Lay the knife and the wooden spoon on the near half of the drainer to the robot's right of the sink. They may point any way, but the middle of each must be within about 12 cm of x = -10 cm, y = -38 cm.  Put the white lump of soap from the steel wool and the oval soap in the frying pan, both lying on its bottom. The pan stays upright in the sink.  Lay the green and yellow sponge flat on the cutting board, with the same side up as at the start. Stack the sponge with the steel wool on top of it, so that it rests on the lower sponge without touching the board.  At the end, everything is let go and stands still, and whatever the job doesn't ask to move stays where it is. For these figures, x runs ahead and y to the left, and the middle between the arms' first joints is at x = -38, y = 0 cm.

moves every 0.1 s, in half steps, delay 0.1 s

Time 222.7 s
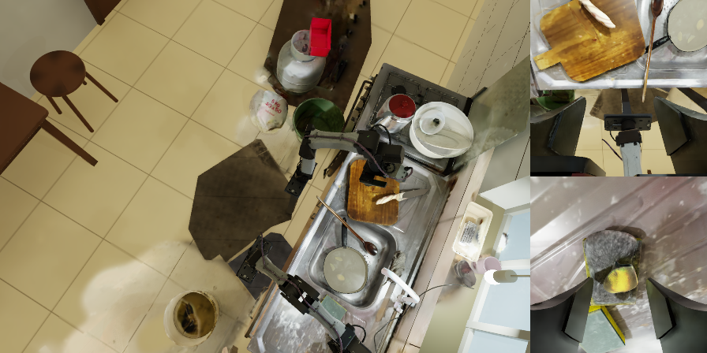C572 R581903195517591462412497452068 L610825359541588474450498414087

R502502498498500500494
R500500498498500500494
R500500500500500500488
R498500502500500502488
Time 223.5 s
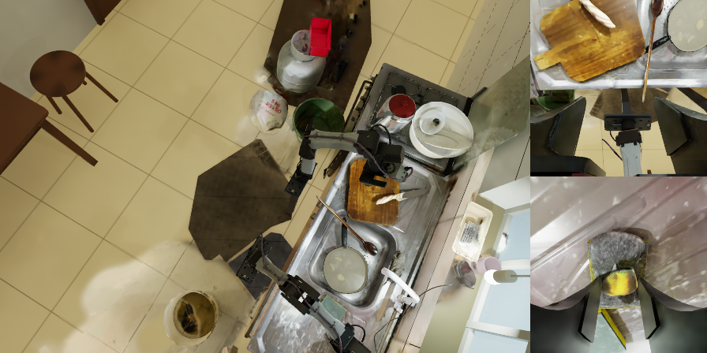C572 R582904195519591462412498452045 L610825359541588474450498414087

R496500501500500502488
R496498501500500502494
R496498499500500502494
R498498500500500502494
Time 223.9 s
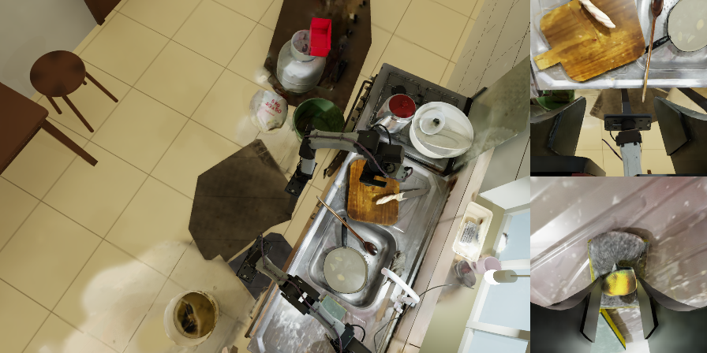C572 R582904195519591462412498452044 L610825359541588474450498414087

R498498500500502502504
hold
R496498499
R496498499
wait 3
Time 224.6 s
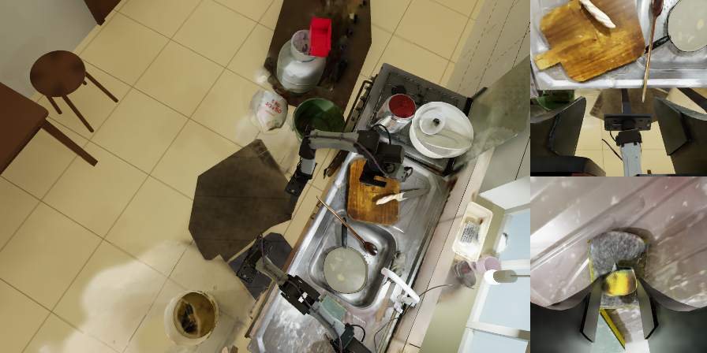C572 R582904195518591462412497452044 L610825359541588474450498414087

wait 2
R500488500
R502478498
R503458505500498498500
R506438510
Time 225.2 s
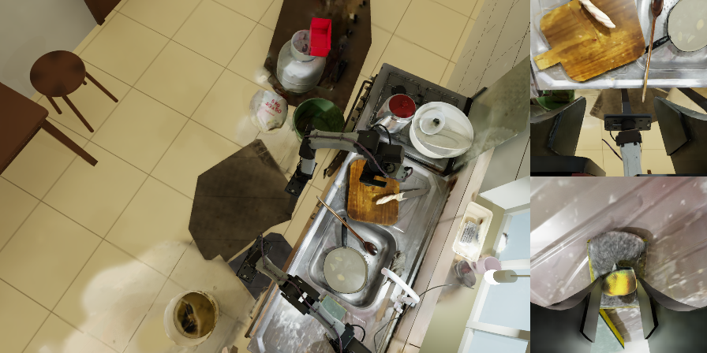C572 R581904195517591462412496452044 L610825359541588474450498414087

R511438533499492496500
R519438555497488493500
R526442577496484491500
R530450590496480489500
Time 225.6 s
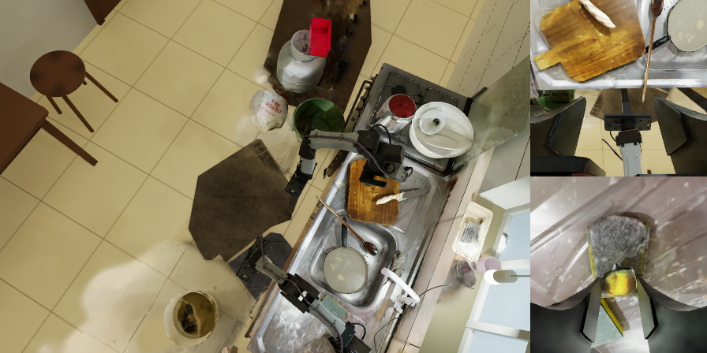C572 R579902201514593465414494450044 L610825359541588474450498414087

R531460586496480489500
R533464577495482487500
R538466572493484484500
R539464574494484482500
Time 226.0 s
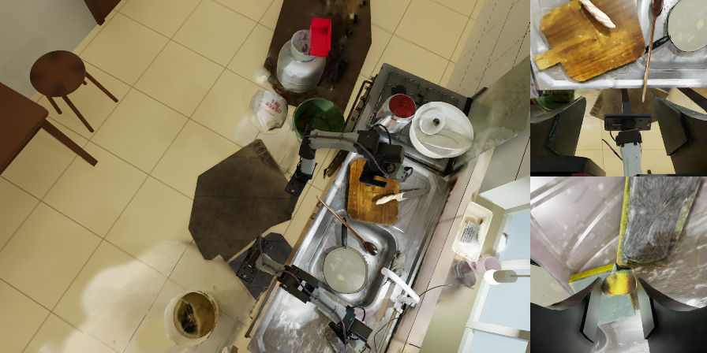C572 R580902216514594469420493441044 L610825359541588474450498414087

R541462574492484480500
R541462574492484480500
R542464572494486480500
R544466573494486480500
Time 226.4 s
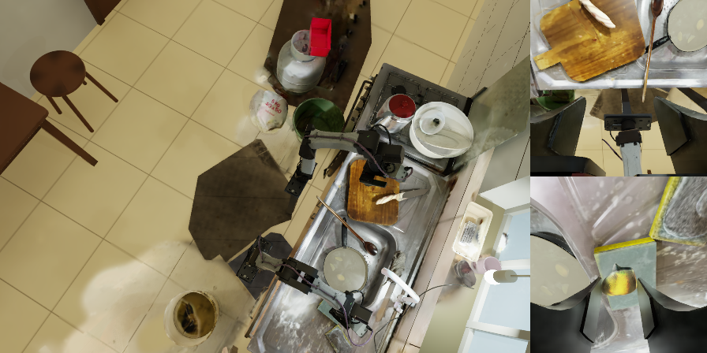C572 R582903230517594471426493433044 L610825359541588474450498414087

R543472575496486481500
R541474576496486481500
R545480575496486481500
R548482574496486479500
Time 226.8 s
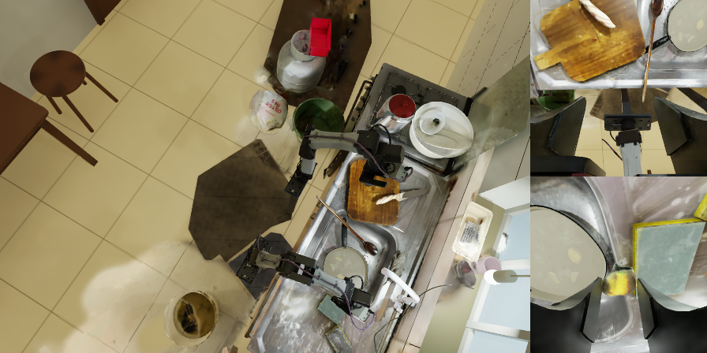C572 R585904243519594473433493426044 L610825359541588474450498414087

R552488573498484479500
R552494571498484481500
R557500569500486482500
R557512568499486484500
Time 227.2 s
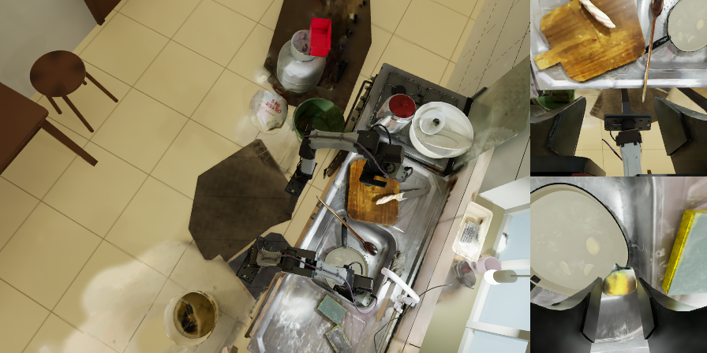C572 R589906256524594475440494420044 L610825359541588474450498414087

R556528565501486486500
R556544563503486488500
R558548564502486490500
R564542563503484488500
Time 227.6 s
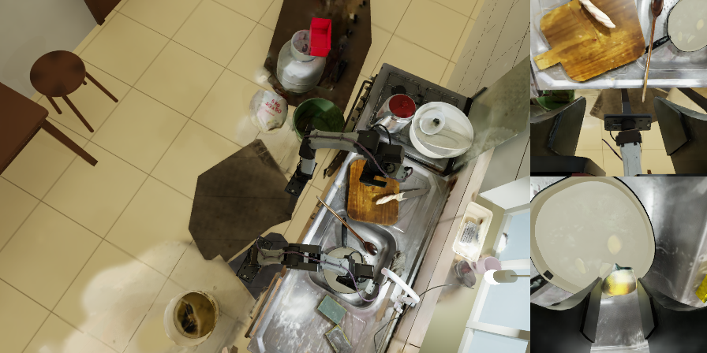C572 R593911266526594477447494415044 L610825359541588474450498414087

R575538559503486484500
R580536554504486482500
R575544541504490482500
R565546530504492482500
